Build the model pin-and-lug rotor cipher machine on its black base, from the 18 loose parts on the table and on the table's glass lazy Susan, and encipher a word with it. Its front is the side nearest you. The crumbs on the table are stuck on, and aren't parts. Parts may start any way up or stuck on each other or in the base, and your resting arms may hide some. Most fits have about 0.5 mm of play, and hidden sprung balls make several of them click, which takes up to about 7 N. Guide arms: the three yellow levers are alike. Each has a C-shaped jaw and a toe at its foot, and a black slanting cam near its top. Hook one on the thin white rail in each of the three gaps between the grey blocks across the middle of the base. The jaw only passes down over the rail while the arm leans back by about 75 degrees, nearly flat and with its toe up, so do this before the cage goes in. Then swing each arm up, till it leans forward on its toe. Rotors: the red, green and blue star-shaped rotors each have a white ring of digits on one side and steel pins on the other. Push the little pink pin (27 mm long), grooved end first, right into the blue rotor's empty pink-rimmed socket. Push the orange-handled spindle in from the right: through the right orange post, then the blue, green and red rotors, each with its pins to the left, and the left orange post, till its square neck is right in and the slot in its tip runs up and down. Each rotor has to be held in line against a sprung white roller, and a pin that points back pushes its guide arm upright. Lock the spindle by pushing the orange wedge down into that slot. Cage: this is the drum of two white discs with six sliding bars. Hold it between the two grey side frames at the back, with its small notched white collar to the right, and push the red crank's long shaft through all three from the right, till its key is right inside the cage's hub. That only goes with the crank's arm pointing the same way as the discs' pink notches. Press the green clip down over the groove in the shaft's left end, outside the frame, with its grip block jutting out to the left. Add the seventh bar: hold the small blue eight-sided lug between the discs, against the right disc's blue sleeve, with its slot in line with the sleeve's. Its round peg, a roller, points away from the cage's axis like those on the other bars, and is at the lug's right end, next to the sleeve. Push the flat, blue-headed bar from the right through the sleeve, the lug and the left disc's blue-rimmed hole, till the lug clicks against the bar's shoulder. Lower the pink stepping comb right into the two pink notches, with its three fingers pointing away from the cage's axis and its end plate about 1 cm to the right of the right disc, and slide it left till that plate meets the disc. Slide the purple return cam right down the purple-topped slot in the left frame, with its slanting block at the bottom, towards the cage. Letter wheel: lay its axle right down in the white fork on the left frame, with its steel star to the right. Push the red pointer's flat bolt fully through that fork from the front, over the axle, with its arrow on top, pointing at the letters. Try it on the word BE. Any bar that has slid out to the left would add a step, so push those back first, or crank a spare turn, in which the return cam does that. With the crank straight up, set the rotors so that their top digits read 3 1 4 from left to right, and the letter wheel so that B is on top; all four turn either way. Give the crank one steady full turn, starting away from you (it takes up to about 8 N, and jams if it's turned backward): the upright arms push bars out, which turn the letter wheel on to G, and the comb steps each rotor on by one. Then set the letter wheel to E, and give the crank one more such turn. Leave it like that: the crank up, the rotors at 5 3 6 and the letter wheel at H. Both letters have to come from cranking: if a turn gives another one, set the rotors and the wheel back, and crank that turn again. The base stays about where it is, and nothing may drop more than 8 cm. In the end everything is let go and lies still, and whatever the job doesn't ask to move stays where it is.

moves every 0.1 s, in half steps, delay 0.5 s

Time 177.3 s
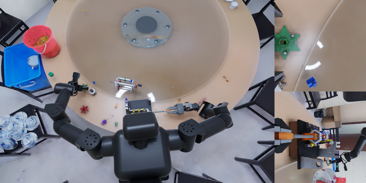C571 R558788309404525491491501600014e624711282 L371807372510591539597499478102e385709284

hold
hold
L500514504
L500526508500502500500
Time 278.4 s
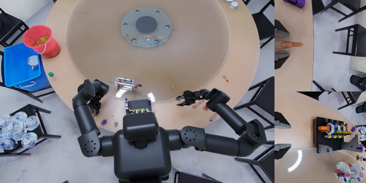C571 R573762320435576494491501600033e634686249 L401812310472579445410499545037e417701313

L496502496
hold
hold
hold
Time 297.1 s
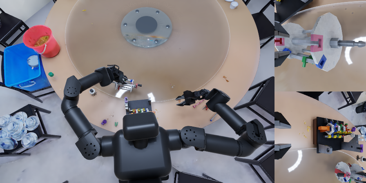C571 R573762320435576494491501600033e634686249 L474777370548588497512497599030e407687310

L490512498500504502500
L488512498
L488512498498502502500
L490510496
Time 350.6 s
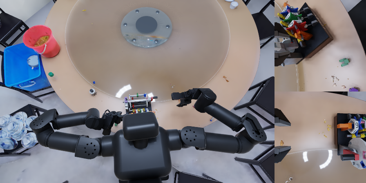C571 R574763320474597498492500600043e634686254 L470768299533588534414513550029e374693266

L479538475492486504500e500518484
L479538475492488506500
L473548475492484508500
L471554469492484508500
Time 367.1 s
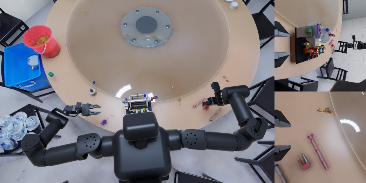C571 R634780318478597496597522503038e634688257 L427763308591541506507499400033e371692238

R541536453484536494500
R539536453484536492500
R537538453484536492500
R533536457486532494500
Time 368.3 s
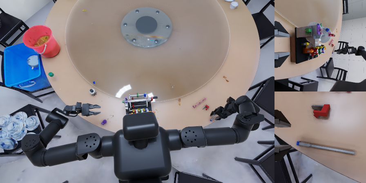C571 R655799297481597484576504435038e633692266 L427763308591541506507499400033e371692238

R504510492498504498500
R502508494498504498500
R504508492498504500500
R504508494
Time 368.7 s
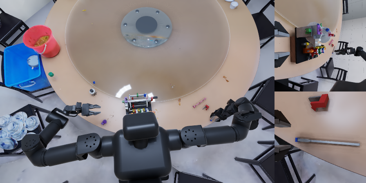C571 R656802294481597483572502431038e632693268 L427763308591541506507499400033e371692238

R502504496
hold
hold
hold
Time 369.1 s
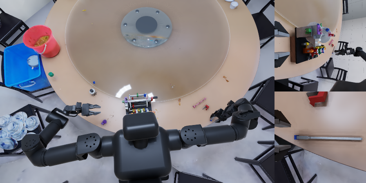C571 R657804293481597483570501429038e632693269 L427763308591541506507499400033e371692238

R496514498
R494524494498502500500
R494526490
R498520492
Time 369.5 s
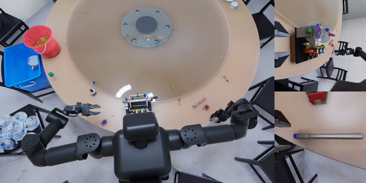C571 R657804292480596482570501428038e632694270 L427763308591541506507499400033e371692238

R498516492
R498510496
R498508496
R500508498
R500510496
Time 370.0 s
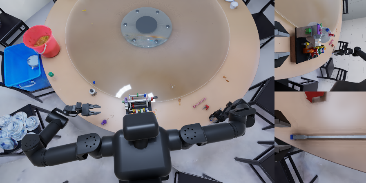C571 R656808292480596482569501428038e631695272 L427763308591541506507499400033e371692238

R498510496
R498510496
R498508496
R500504498
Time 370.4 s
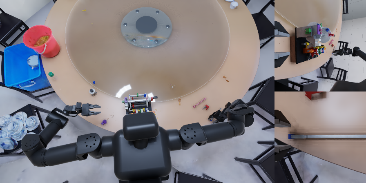C571 R656811291480596482569500428038e631696273 L427763308591541506507499400033e371692238

hold
hold
hold
R500500500500500500461
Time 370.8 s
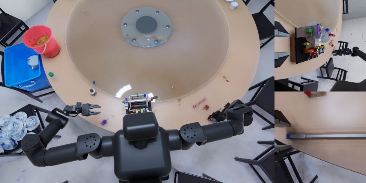C571 R655812291480596482569500428038e630697273 L427763308591541506507499400033e371692238

R500500500500500500461
R500500500500500500475
R500500500500500500489
R500500500500500500489
R500500500500500500489
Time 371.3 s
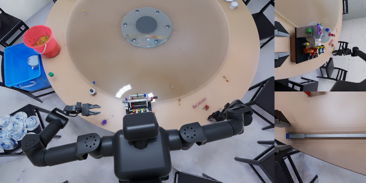C571 R655813290480596482569500428032e630697274 L427763308591541506507499400033e371692238

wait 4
R500480500
R500458500
R487456530508492504490
R472464561512482506490
R470472563510482506490
R470478559510480508490
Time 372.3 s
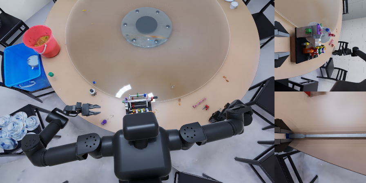C571 R655812290480596481569500428012e630697273 L427763308591541506507499400033e371692238

R466482561512476508490
R462484567512476508490
R460484563510476508490
R458482563510476508490
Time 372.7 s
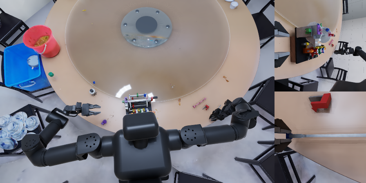C571 R653805296480596483575504433012e632693269 L427763308591541506507499400033e371692238

R460484559510478508490
R458484555510476508490
R454482555510474510490
R458482553508476510490
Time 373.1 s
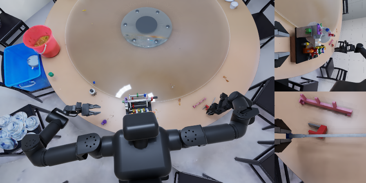C571 R646801307478597486584512447012e631693272 L427763308591541506507499400033e371692238

R457484549508476508490
R451482549508474508490
R455484545508476508490
R453482545506476510490
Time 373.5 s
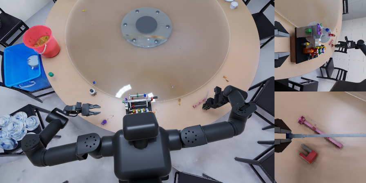C571 R638799319474596489591520464012e630692277 L427763308591541506507499400033e371692238

R449482546506472510490
R453484539506476508490
R453484535506476508490
R449482538506472510490
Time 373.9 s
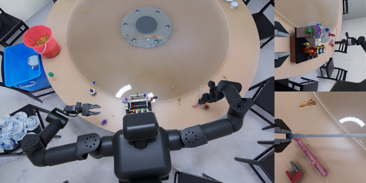C571 R629795328470595489594527482012e628691282 L427763308591541506507499400033e371692238

R455484533506476508490
R455484529504476508490
R445480532504470510490
R455486525504476506490
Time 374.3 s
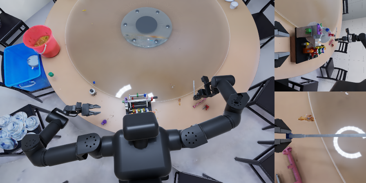C571 R619792336466593487594534500012e626691288 L427763308591541506507499400033e371692238

R457486519502476506490
R447482522502468510490
R459486519502478506490
R462488513500478504490
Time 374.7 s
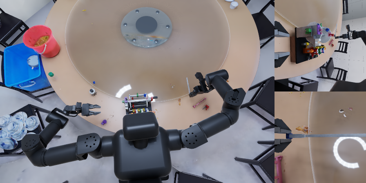C571 R609789342463591483590540519012e623690293 L427763308591541506507499400033e371692238

R452484511500466508490
R436480514500460510490
R444482510498462508490
R446482506496462506490
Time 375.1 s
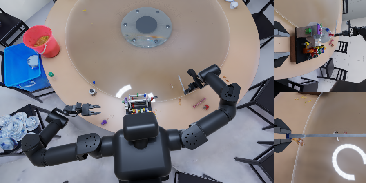C571 R599786347461589477582545536012e619688298 L427763308591541506507499400033e371692238

R450484503496462504490
R452486501494460504490
R456486497494460504490
R460486495494462502490
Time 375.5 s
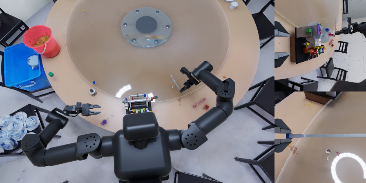C571 R589783349462587468568550554012e615687304 L427763308591541506507499400033e371692238

R464486493492462500490
R468488493492462498490
R470490491492462498490
R474490491490462496490
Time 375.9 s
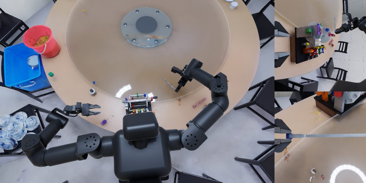C571 R579780350470584454548555568012e609685310 L427763308591541506507499400033e371692238

R476490491490462494490
R480490493490464494490
R482490491490464492490
R482492493490464490490
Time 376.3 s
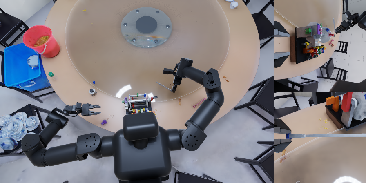C571 R571777348484580443528559576012e601683316 L427763308591541506507499400033e371692238

R482492493490466490490
R490494496496478492490
R492496500498488494490
R490496500498492496490
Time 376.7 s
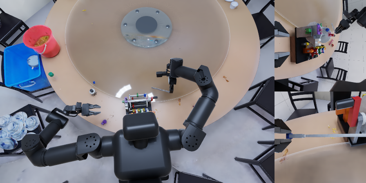C571 R566775346504576435509565576012e593682321 L427763308591541506507499400033e371692238

R490498500498492496490e470486509
R492498498498492496490e468482509
R494496502500492496490
R494496502500492498490
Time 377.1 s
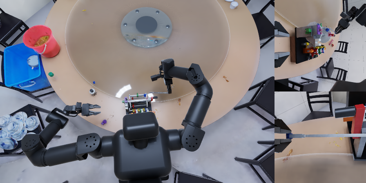C571 R563774344522571433498569572012e585681325 L427763308591541506507499400033e371692238

R492496500498494498490
R496498500
Re488492502
Re490492502
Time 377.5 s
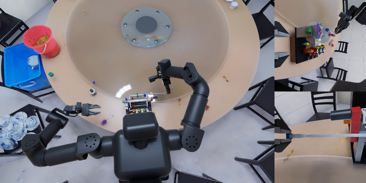C571 R561773344527569433496570571012e580679326 L427763308591541506507499400033e371692238

R502498504
hold
hold
hold
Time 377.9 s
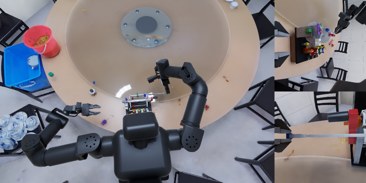C571 R560773344530568433494571570012e578679327 L427763308591541506507499400033e371692238

hold
hold
hold
L492506516498484502496
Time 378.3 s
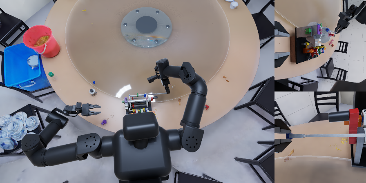C571 R560773344530568433494571570012e577678327 L427763308591541506507499400033e371692238

L487514534494470504500
L483516541492466504500
L483518543492464504500
L483518545494462504500
L485518544494462504500
L485518542492464504500
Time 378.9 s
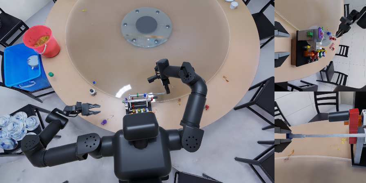C571 R560773344530568433494571570012e577678327 L426764311590542513516498401031e371692237

L483518543492464504500
L483518545494464504500
L485518544494464504500
L485518546492464502500
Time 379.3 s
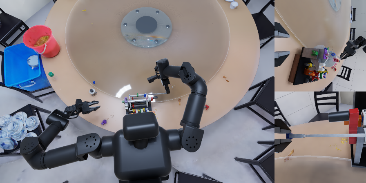C571 R560773344530568433494571570012e577678327 L422768321581546536543494410030e372691234

L487518546492464502500
L487518546494464504500
L487518546494464504500
L487520548492464504500
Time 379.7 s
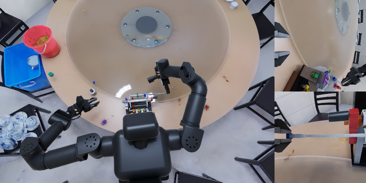C571 R560773344530568433494571570012e577678327 L417772330566552554567492426030e372691234

L487520548492464504500
L487518548494464504500
L485520548494464504500
L485524548494466504500
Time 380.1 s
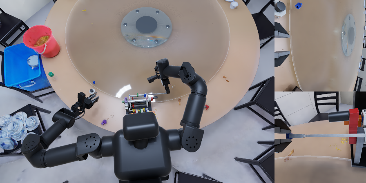C571 R560773344530568433494571570012e577678327 L413777340547557568585491449030e371692238

L484526551494464504500
L484526553492464504500
L484528551492464504500
L482526555494464504500
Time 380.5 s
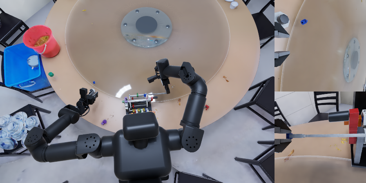C571 R560773344530568433494571570012e577678327 L408781350524562575597492476030e371695246

L483528549494468502500
L489518534496480502500e517528536
L491516526498486502500e515526524
L489520524498488502500
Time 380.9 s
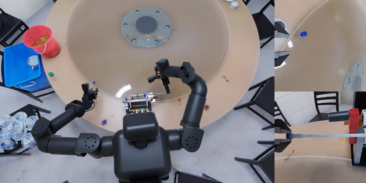C571 R560773344530568433494571570012e577678327 L404787361500567575600495505030e373699258

L493518522498490502500
L493514518498490500500
L494512516500492500500
L494508512
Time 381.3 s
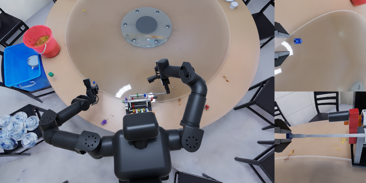C571 R560773344530568433494571570012e577678327 L401791369484569571597497524030e376703269

L496508510498496500500
L496508510498494500500
L498506510
L496506510500494500500
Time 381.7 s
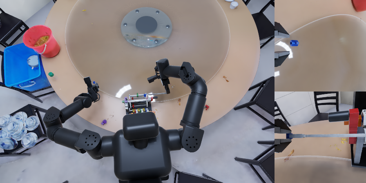C571 R560773344530568433494571570012e577678327 L399794373479570568595498531030e379706273

L496506506
L500502504
hold
hold
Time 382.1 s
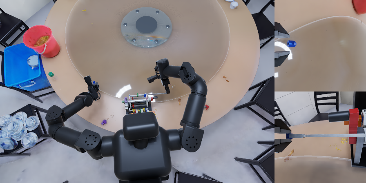C571 R560773344530568433494571570012e577678327 L398796375476570567594499534030e380708276

hold
L496512510500504500500
L492520516
L490520514498504502500
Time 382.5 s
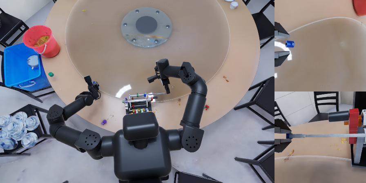C571 R560773344530568433494571570012e577678327 L398796376475570567593499537030e381709277

L494518510498506502500
L494514508
L496510502
L498510502
L498512504
L498512504
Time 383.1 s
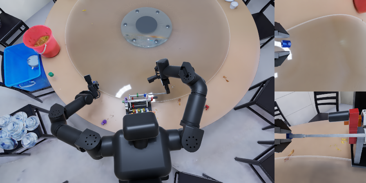C571 R560773344530568433494571570012e577678327 L397799379477570567594499534030e383710279

L498514504
L498512504
L498508500
L498506498
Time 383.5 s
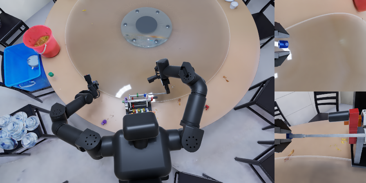C571 R560773344530568433494571570012e577678327 L396801381477570568594499533030e383710280

L500504496
L502504496
L502504496
L500504496
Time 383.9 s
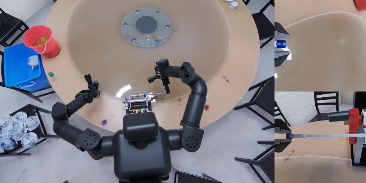C571 R560773344530568433494571570012e577678327 L395802382477570568594499533030e385711281

hold
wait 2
L500500500500500500470
L500500500500500500470
L500500500500500500483
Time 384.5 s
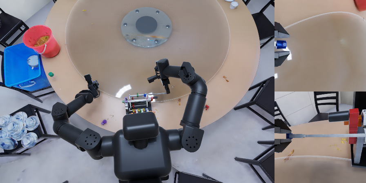C571 R560773344530568433494571570012e577678327 L395802382477570568595500533030e385711281

L500500500500500500483
L500500500500500500483
hold
hold
hold
